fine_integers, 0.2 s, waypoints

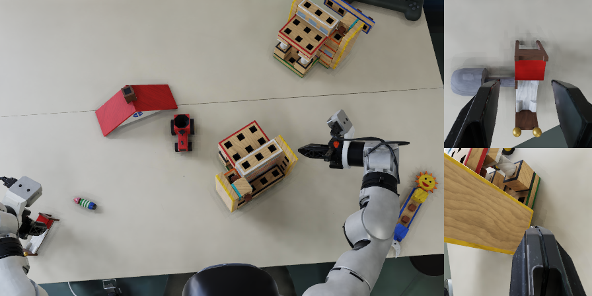R 342 -191 62, 28 85 -46, 57 -53 -63, 0. L 223 400 58, 5 -13 -99, -52 -85 9, 44. Camera 69 12 950, 31 -2 -95, -8 -100 0
34198,-19080,6186,-20577,-4894,-6773,0,22348,39985,5823,29137,-8185,1281,4423

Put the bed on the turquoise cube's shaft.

34197,-19095,6182,-20582,-4885,-6780,0,22491,39452,4522,28945,-8343,1361,4536
